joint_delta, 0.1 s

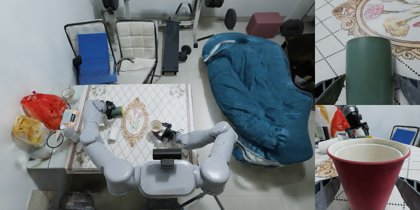R joints -24 -61 -47 -84 67 -44 -16, 387 47 54, 49 84 -22, 86 -51 0, 76. L joints 30 -47 -11 -32 -16 -17 -56, 536 369 34, 29 -36 -88, -95 -18 -24, 76. Camera -103 35 1315, 48 0 -88, -1 -100 -1

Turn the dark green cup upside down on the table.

R500500500500500500500493 L500495499506499497498499
